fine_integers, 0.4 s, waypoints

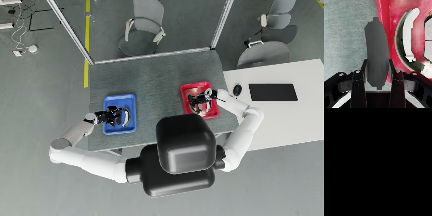R 418 -206 136, 12 45 -88, -5 -89 -46, 37. L 386 307 188, 35 -76 -54, 40 -40 82, 57. Camera -34 47 1260, 36 -2 -93, -11 -99 -2
41816,-20647,13576,-26626,978,-1392,3741,38570,30727,18807,20409,6660,1307,5741

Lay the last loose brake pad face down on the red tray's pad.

42453,-25277,10987,-29215,377,-3348,55,37366,39074,18267,22215,8017,2498,5770
